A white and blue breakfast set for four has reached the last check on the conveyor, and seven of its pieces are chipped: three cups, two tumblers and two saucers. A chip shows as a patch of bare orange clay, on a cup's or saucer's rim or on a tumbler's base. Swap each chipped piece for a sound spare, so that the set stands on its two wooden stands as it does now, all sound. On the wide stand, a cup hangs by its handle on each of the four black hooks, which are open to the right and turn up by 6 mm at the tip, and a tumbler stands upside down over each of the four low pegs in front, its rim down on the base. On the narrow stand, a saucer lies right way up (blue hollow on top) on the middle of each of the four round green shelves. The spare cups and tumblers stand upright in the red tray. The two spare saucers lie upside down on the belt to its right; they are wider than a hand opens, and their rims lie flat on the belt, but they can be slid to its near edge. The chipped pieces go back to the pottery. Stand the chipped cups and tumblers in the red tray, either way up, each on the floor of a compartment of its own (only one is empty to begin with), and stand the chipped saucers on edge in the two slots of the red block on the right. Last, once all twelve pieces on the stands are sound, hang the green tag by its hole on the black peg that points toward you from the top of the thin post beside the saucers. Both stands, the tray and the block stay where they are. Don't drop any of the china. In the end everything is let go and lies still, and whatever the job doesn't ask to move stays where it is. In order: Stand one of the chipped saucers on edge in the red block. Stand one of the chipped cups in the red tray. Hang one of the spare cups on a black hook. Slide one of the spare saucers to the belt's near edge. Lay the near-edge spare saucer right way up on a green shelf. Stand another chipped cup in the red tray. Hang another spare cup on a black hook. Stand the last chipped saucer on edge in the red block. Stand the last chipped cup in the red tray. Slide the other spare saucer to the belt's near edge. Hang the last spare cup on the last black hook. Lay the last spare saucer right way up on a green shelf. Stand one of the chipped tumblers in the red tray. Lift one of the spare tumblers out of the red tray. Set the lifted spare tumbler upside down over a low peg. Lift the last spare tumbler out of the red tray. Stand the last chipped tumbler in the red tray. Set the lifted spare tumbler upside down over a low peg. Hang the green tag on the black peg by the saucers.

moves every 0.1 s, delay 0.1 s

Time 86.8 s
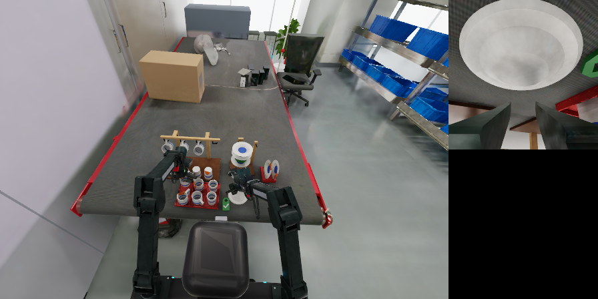C547 R522730388472581551413500451030 L451719390506598517405500532056

hold
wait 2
R499505500
R499511500500499500500
R499515500
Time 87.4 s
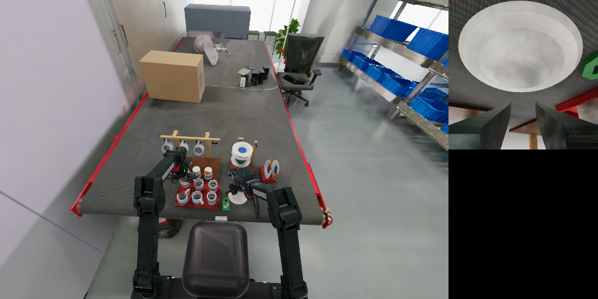C547 R522732388471582550413500451030 L451719389506599516405500532056

R500516499500498500500
R504509493
R509502487
R515502478 L500505500
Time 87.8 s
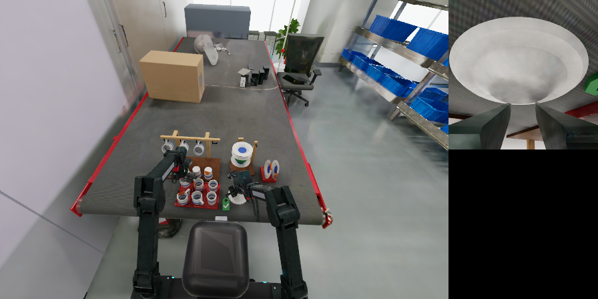C547 R523735386470581551414500449030 L451719389506599516405500532056

R518503473 L500511500
R520504470 L499516500
R520505469 L499518500
R520505469 L500516501
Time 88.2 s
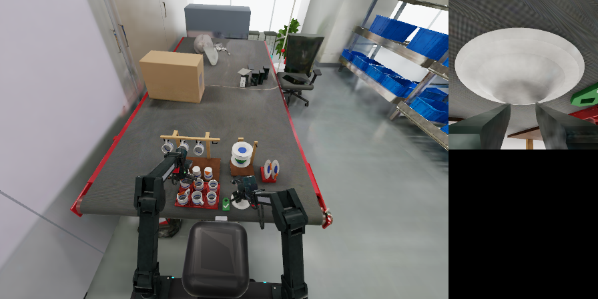C547 R528734376469580552414500449030 L451723389506599516405500532056

R521506468 L500514501500500500490
R519506470 L500509501
R518506471 L500505501
R515507477497501499500 L500502501500500500514
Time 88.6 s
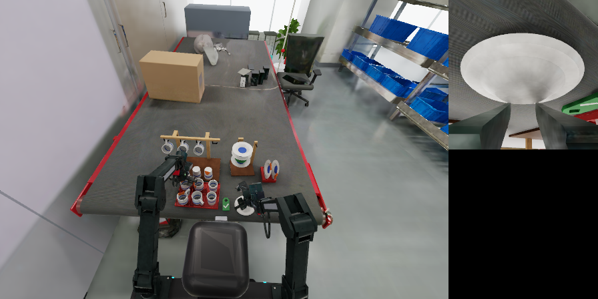C547 R534733367469579553414501448030 L450726389505599516405500532056

R512507482497501499500 L500502501500500500513
R508507487497501498500 L500501501500500500510
R507507489496501498500
R505502493496501498500 L500492499
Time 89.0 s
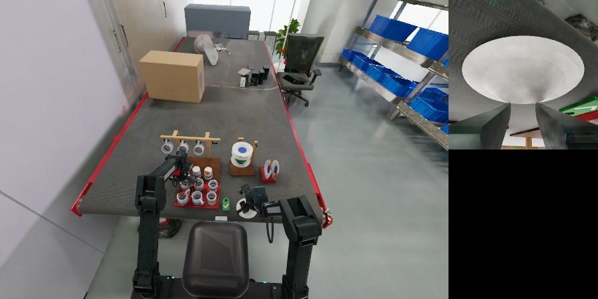C547 R535733365468579553414500449030 L450726389505599516405500532068

R503497496496501498500 L499482498
R503489497497501498500 L500476495
R502481499 L501471494501502500500
R502482500502498498500 L505479492501507501500
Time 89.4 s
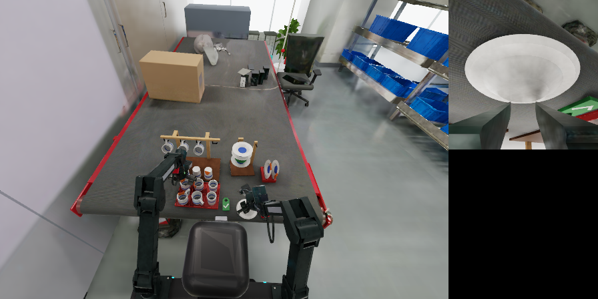C547 R536730363469581550414499449030 L450720388505599516405500532068

R502489499504495497500 L509486489500511501500
R504495496506490494500 L514491485500517502500
R506496495509487492500 L517491483499521502500
R506495497512484491500 L518490484500523502500
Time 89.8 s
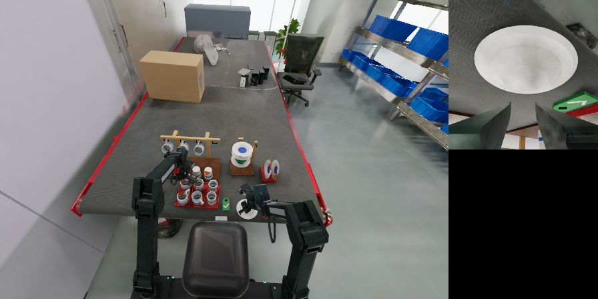C547 R537728362469580551420508440030 L454716384506599514412499548068

R505494497513483491500 L518491483500523502500
R505494497513482491500 L516491484500523502500
R505493497513482491500 L515492485500524502500
R504494497512482491500 L512493487500524502500
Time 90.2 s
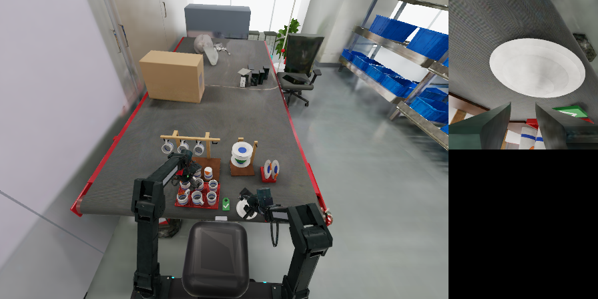C547 R539727360467577555437526427030 L460714379508599512429497570068

R504494497512482491500 L510495489499524502500
R504494496513482491500 L508496491499523502500
R504494495513482491500 L507497492499523502500
R504494496513481492500 L506498494500524502500
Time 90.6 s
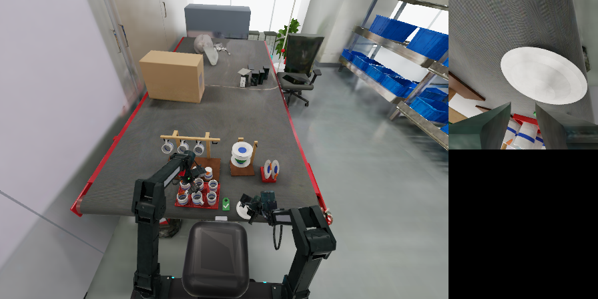C547 R541726358463573558458543420030 L462713375508599509451496587068

R504494496512482492500 L506498494500524502500
R504494495512482491500 L506498493499524502500
R503494494512482491500 L506498493499524502500
R504494494512481491500 L505499493499524502500
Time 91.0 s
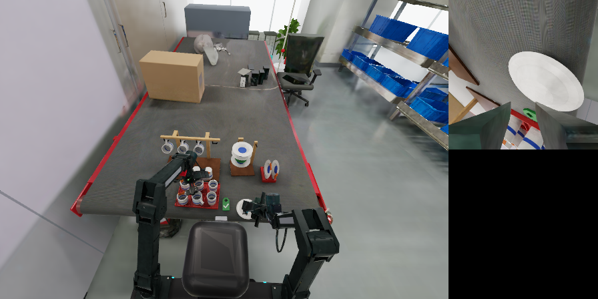C547 R543725357459569559482557420030 L464713374508599507477495597068

R503495494512481491500 L505500493499524503500
R503495493512481491500 L505500493499523503500
R504496492512482492500 L505500493499523503500
R506497490512482492500 L504500492498524503500
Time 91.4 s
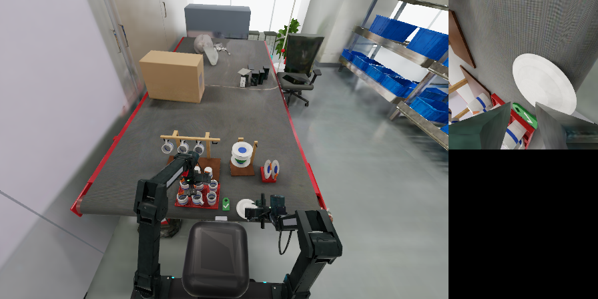C547 R545724355454567559504568426030 L466713373507600505501495600068

R508498489512482491500 L504500492498524503500
R510500486512481491500 L504501492498524503500
R511502484511481491500 L504501492499524503500
R512504481510481491500 L504501492499524503500
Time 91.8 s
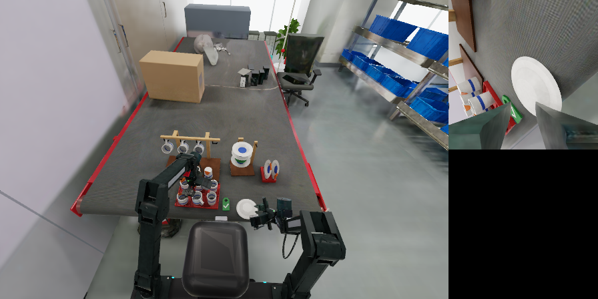C547 R549724351448564557530576443030 L467713371505600503532496595068

R512505479510481492500 L504500492498523503500
R513509478512483496500 L503499492498523503500
R512513477513485499500 L503500492498523503500
R506508485509490501500 L502501493498516502500
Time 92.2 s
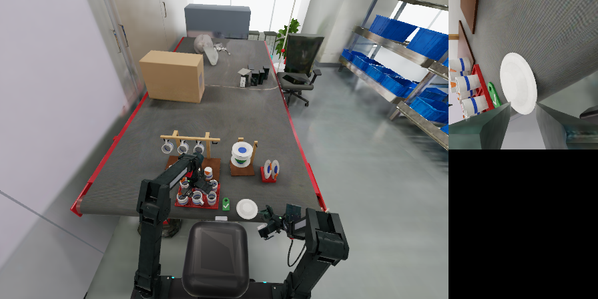C547 R555728343442560555546580461030 L469713370503600501557497582068

R502508492508496507500 L502501493498514502500
R501511493507500511500 L501501493498513502500
R502511492506502512500 L501501493498512502500
R500506497506501512500 L501503493498511502500
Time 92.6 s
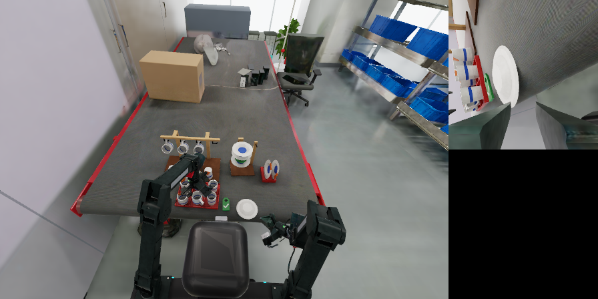C547 R556733341436550558539587469030 L470713369502600501568498573068

R499505498505501511500 L500505493498509502500
R498503498504501509500 L500505493498507502500
R497500500503501506500 L500506495498505501500
R495498501502500505500 L500508496498503501500
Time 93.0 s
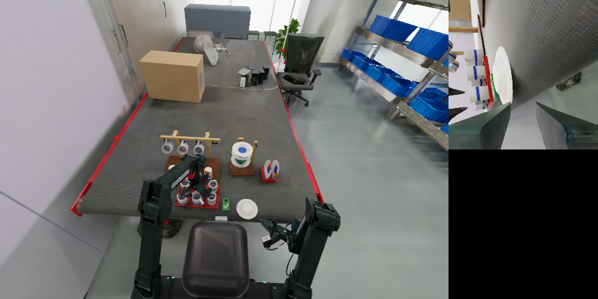C547 R556736341432540562531592474030 L470714369501600500574499568068

R494498502501500505500 L500509496
R493498502500500505500 L500509496
R494498501500500503500 L500507496
R496498498 L499504496
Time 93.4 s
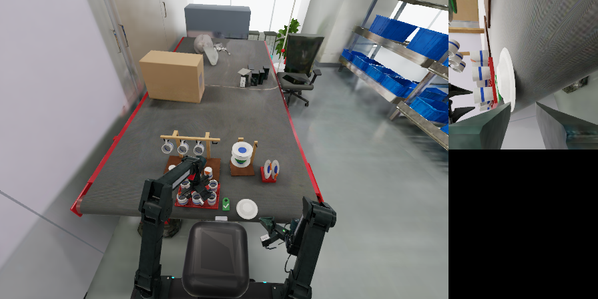C547 R555735343431535563528594478030 L470717368500600500574500567068

R498499497 L499502496
R499500497498500502500 L499501496
R499500497498500502500 L499501496
R499500496498500502500 L499501496
R499500496 L499501496
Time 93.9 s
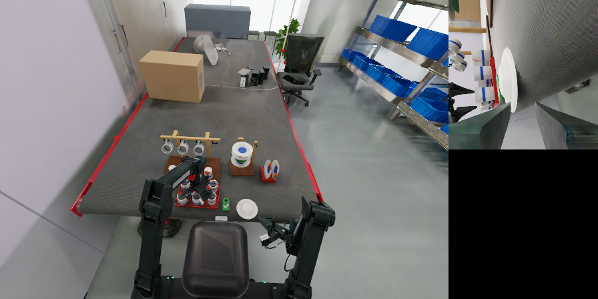C547 R554735342431535563527594478030 L470717368500600500575500567068

L500501497
L500500498
hold
hold
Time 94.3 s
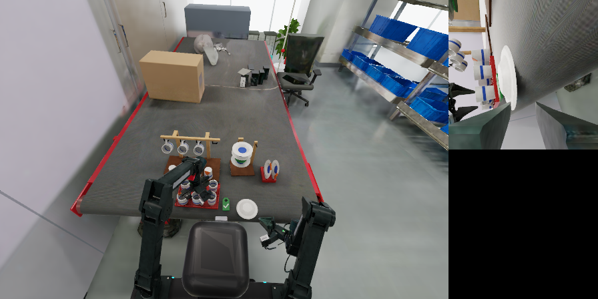C547 R554735342430535563526594477030 L470717368500600499575501566068

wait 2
L500506500
L500513500
L500517501
L500517503
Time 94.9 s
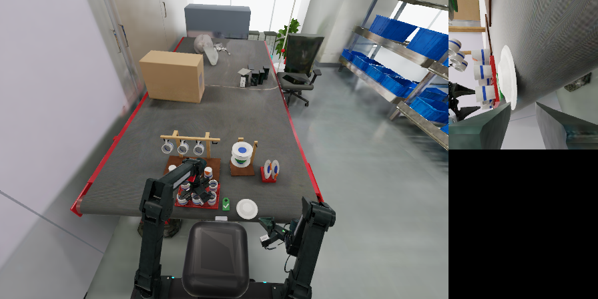C547 R554735342430535563526594477030 L470721367499600498575502566068

L500515504
L500515503
L500509503
L499503503
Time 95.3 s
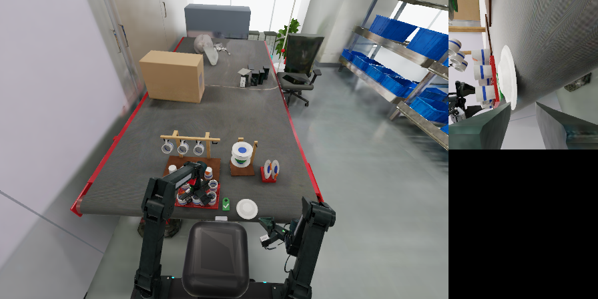C547 R554735342430535563526594477030 L470726367499600498575502566068

L499500502502500500472
L499500502501500500472
L499499502501500500484
L499498502501500500485
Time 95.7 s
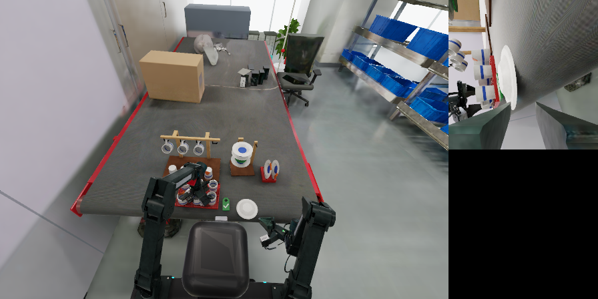C547 R554735342430535563526594477030 L470727367499600498575502566056

L500499502501500500485
L500499502
L500491502
L501483502
L501473500
L500466498
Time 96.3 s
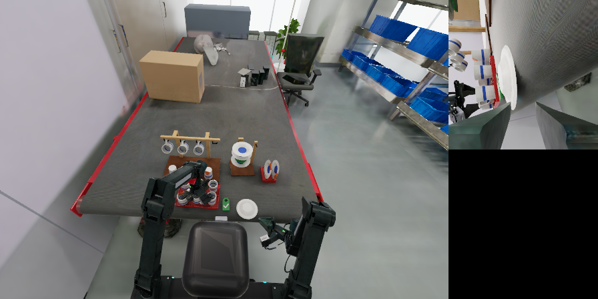C547 R554735342430535563526594477030 L470722368499600500576501566056

L500465497
L500466496
L500474495
L500480496
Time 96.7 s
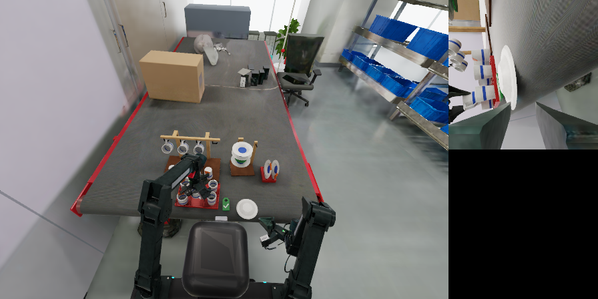C547 R554735342430535563526594477030 L470710368499600500576500565056

L501489497
L501495497
L501498498
L501498498
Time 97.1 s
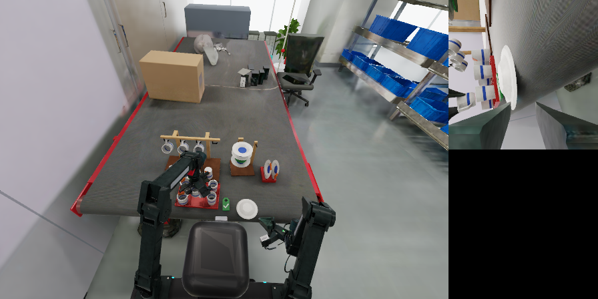C547 R554735342430535563526594477030 L470708368499600499576501565056

L501498498
L501498498
L500498499
L500499499
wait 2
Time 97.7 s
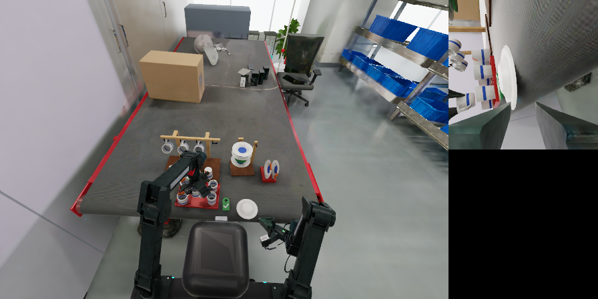C547 R554735342430535563526594477030 L470707367499600499575501566056

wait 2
L501500503501498497490
L502499505501495494490
L506498510503491489490
L508497513503488486490
R498500501499503499500 L510496516504486484490
R496501502498505499500 L512495516504485483490
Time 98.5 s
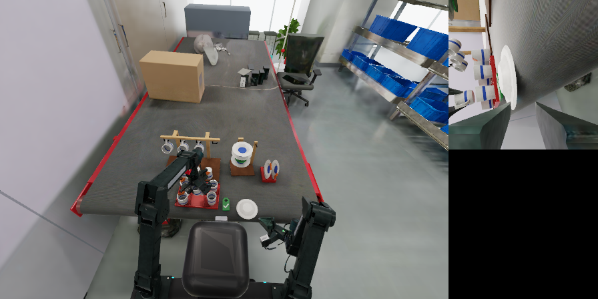C547 R554735341431535563526594476030 L472707371514599503565489575056

R495501504498506498500 L512495516505485483490
R496501504498507498500 L512494517505485482490
R496501504498507497500 L512494518505485482490
R497501504498508497500 L513494519505485482490
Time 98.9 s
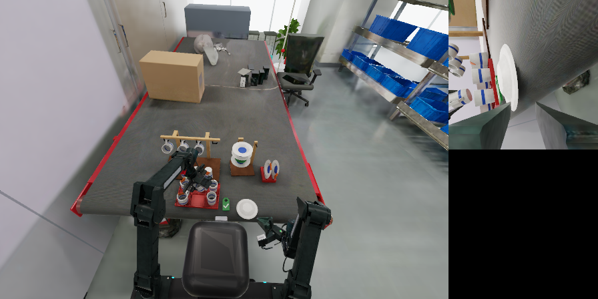C547 R551735342435538566526592472030 L475705376531594512546474585056

R497501504498508497500 L512493519505486482490
R497500505499508498500 L512493519505486482490
R494499510500506498500 L512492519505485482490
R492499515500504498500 L512491520505485482490
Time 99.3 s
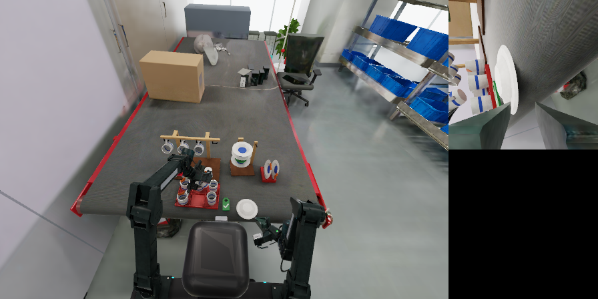C547 R549736343441541569526591468030 L479704381545586523523464590056

R492499515 L512490521506485481490
R493500513 L512490521506485481490
R496501508 L512489521506485481490
R500501504 L512488521506486482490
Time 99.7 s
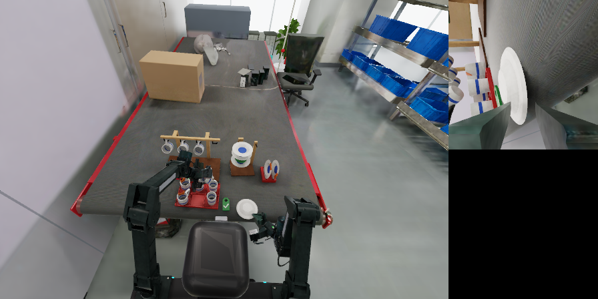C547 R546735348442542570527591468030 L482703386556575536497458591056

R502500502500502500470 L512487521507486482490
R502500502501501500470 L512487521507486481490
R502500502501501500484 L512488521507486481490
R502501501500501499492 L512488520506486482490
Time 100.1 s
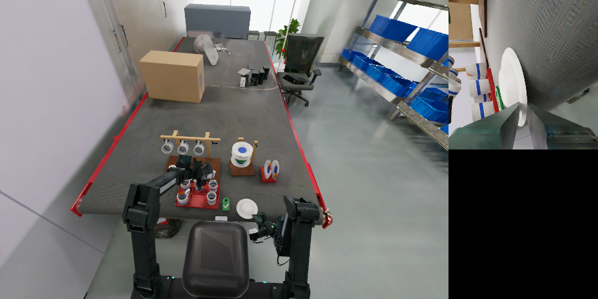C547 R546735348442541570526591468008 L486702392561561551472457586056

R501501501500501499492 L511488520506485482490
R502502501500502499493 L510490521506485482490
R501494501 L509492521506484482490
R501488500 L508491521506484483490
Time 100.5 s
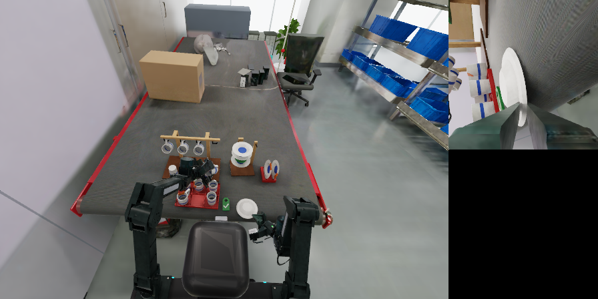C547 R546735348442541571526591469008 L489700397562547563451461578056

R501479500 L507489520507484483490
R500476499499500500494 L507489520507484482490
R499471500499501501495 L506489520507484482490
R499470500 L506489519507484482490
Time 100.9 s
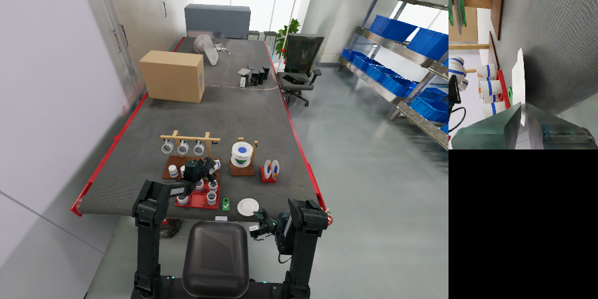C547 R546726349444540572526591470004 L493698403556533576430469565056

R496472507501505502500 L505488518507484482490
R492475513504509503500 L505488518507484482490
R489477520507514504498 L505487519507484482490
R489473526511516505498 L505487518507484482490
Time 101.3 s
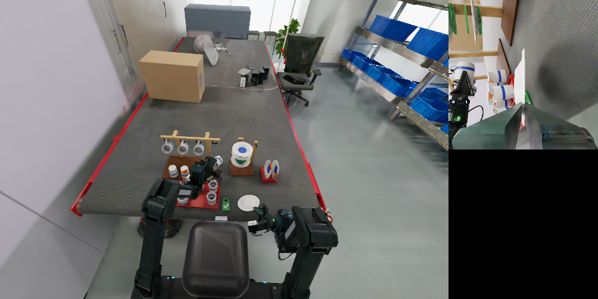C547 R544716352451538578522592468003 L496697409544517588413484546056

R490471529513518505498 L504489516506484483490
R491469530513519506498 L503489515506485484490
R491469529513519506498 L501490519506488487490
R491469528513519506498 L500491523505490489490
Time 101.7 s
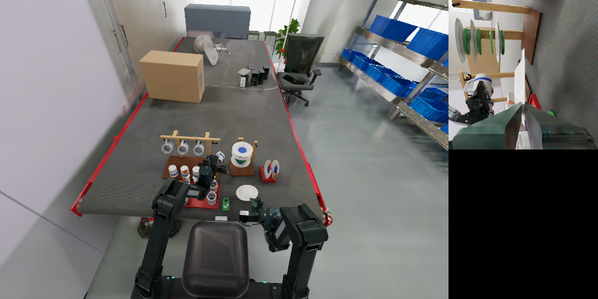C547 R540708362470526592511597476003 L499695415531507595405498531056

R492472525512517505498 L497494529504493493490
R493475521511514504498 L496497529503496496490
R496480515508509503498 L496500522
R497484515506506503498 L496502517
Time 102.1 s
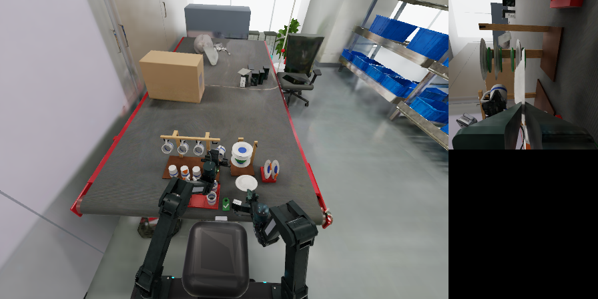C547 R537702369486516598505599485003 L499693425525503597403503525056

R497487517505504503498 L498500514
R496490516504503502498 L500500512
R495491513504502502498 L499500510
R496491511504501502498 L498501508
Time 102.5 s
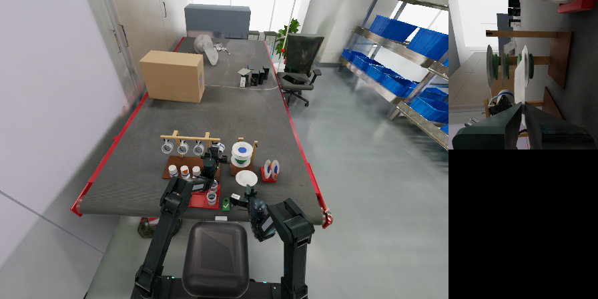C547 R537700374491513599503599487003 L499693429525503597403503525056

R496491510503500502498 L498501508
R497492510503500501498 L499500508
R497493510503500501498 L499500509
R498493510503499501498 L499500509
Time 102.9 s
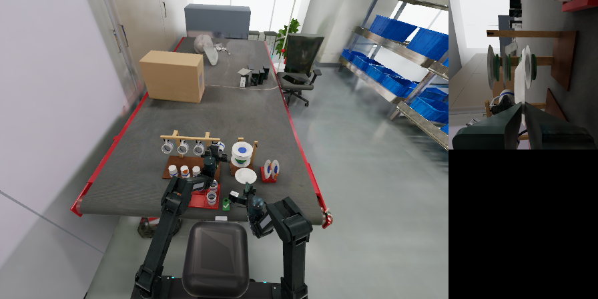C547 R536700377492513599503599488003 L499693432525503597403503525056

R498492507503499501498 L498500506
R498493504503499501498 L498500503
R497493503503499501498 L498500502
R497492503503499501498 L498500502
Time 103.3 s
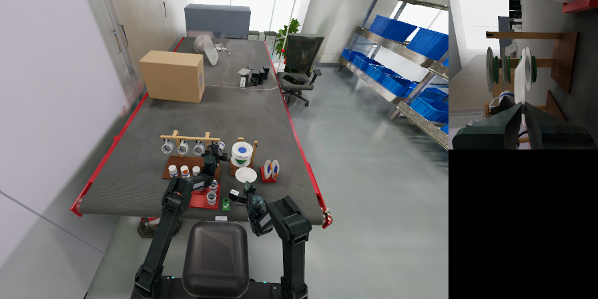C547 R537700378492513599503599487003 L499693433525504597403503525056

R497491503503499501498 L498500501
R497492502503499501498 L499499501
R497493502503499501498 L499497501
R498494501
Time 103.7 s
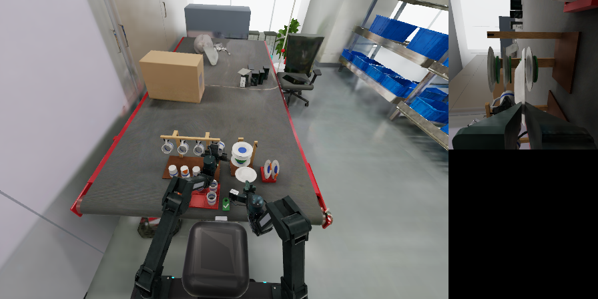C547 R536699379492511599502599489003 L499694433525502597403503525056

R498497500
hold
hold
hold
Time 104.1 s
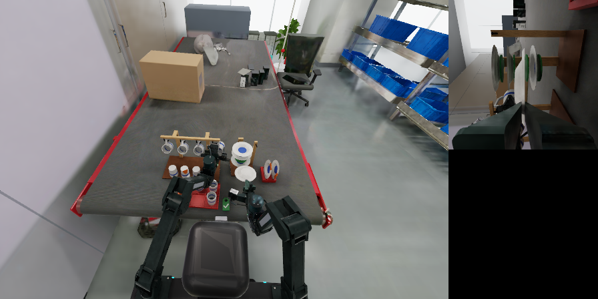C547 R536698379491510599502600490003 L499693434525502597403504525056

hold
L497500501
L494500502500499500490
L496500501
L495500501
L493500502500499500490
L496500501
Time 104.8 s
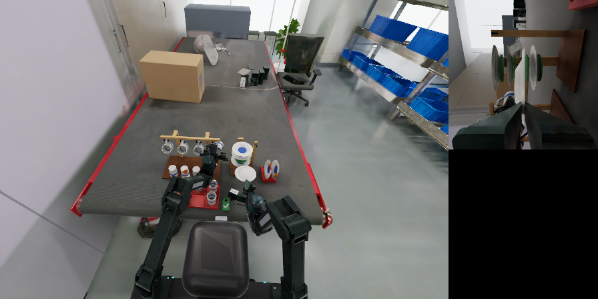C547 R536698379491510599502600490003 L496693434523502597403504523056

L496501501499499501490
L495501501
L495501501
L495500501500499500490
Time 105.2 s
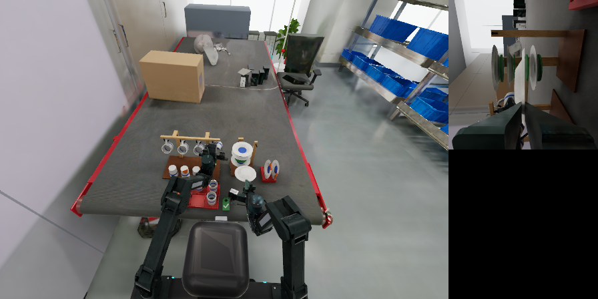C547 R536698379491510599502600490003 L495694435523502597403503522056

L494500501
L496500501
hold
L501500497497499501490
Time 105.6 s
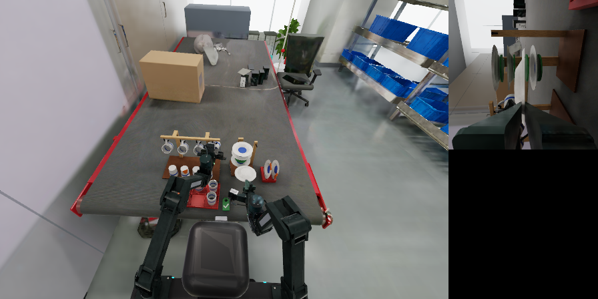C547 R536698379491510599502600490003 L493694436521502598402503521056

L502500495494498502490
L502501493490497503490
L500498493489496503490
L498500493488495503490
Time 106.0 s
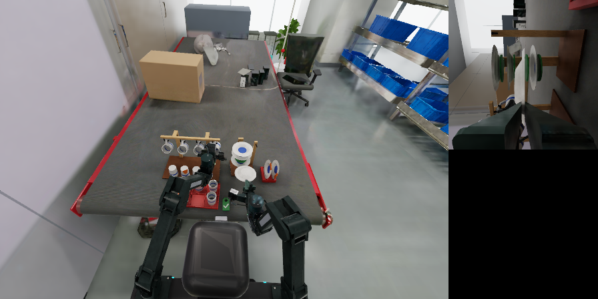C547 R536698379491510599502600490003 L493694434518512598402502518056

L497502493487495503490
L498504493487495502490
L499501495489495502490
L499502495489495502490
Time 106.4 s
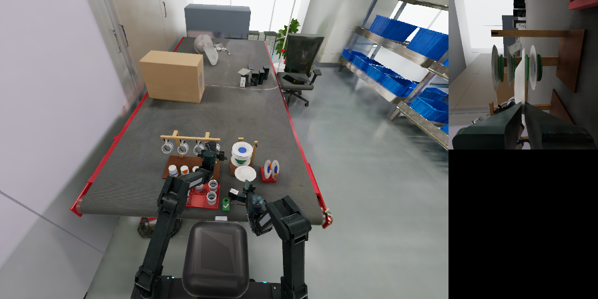C547 R536698379491510599502600490003 L492696432512526596401501512056

L499503495489495502490
L499504495490496502490
L499504495492497502490
L499504495494498501490
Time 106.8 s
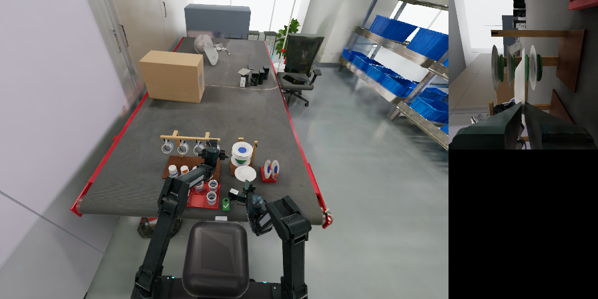C547 R536698379491510599502600490003 L492696431507535593400501507056

L499503496496499501490
L499503496
L499503496
L499503496
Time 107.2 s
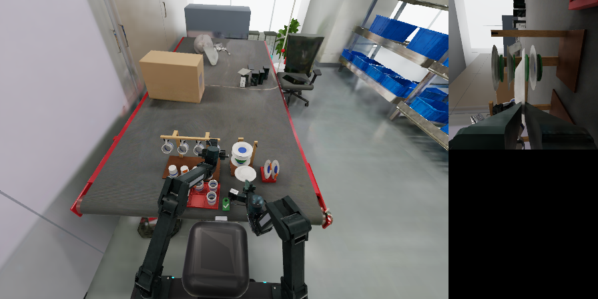C547 R536698379491510599502600490003 L492696431507537593400501507056

L500500500500500500490
L500500500
hold
hold
